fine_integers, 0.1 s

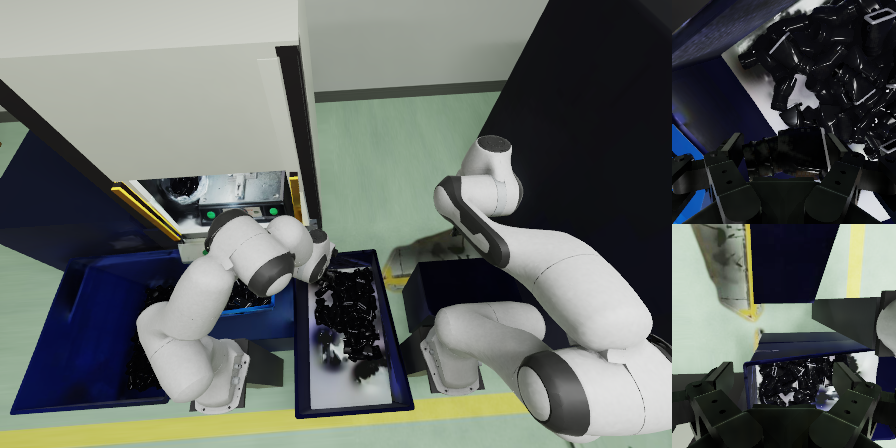R 324 -387 295, -4 0 -100, -100 2 4, 85. L 313 52 -116, -11 5 -99, -52 -85 1, 69. Camera -121 -18 1128, 49 -1 -87, -7 -100 -2
32356,-38710,29526,21759,-22264,-344,8491,31253,5194,-11561,-29975,8447,1906,6945

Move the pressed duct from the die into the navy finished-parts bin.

32359,-38711,29528,21760,-22264,-343,8500,30787,3664,-15871,-29662,8209,2550,2927
